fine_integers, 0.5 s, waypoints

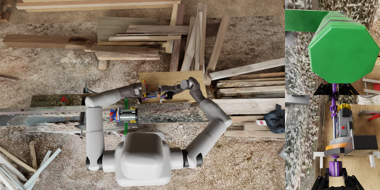R 453 -197 117, -3 50 -87, 100 5 -1, 27. L 442 6 99, 3 -10 -99, 100 6 2, 11. Camera 55 -8 1349, 32 0 -95, -3 -100 -1
45342,-19736,11703,-18764,-19651,-4884,2747,44175,582,9908,20922,22214,-802,1065

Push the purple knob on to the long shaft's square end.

45307,-18733,11671,-18701,-19695,-4930,0,44191,576,9912,20913,22203,-792,0
